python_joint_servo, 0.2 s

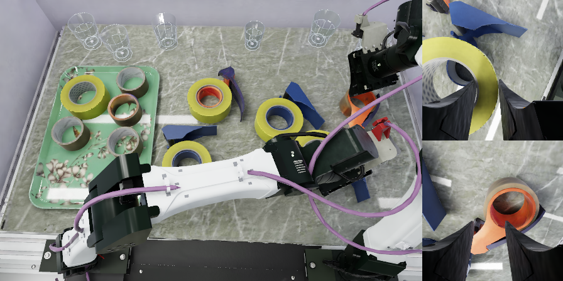R joints -10 113 94 -50 -11 -26, 427 -359 110, 37 13 -92, 32 -95 -1, 39. L joints -73 126 109 -24 -2 -4, 185 -251 140, 27 -70 -66, -93 -37 3, 28. Camera -1 2 731, 40 3 -92, 3 -100 -2
right.servo_j([-0.176, 1.968, 1.634, -0.874, -0.196, -0.453])
right.gripper.move(0.039)
left.servo_j([-1.275, 2.191, 1.895, -0.413, -0.036, -0.064])
left.gripper.move(0.028)

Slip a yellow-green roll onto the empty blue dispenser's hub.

left.servo_j([-1.283, 2.232, 1.925, -0.364, -0.071, -0.062])
left.gripper.move(0.009)
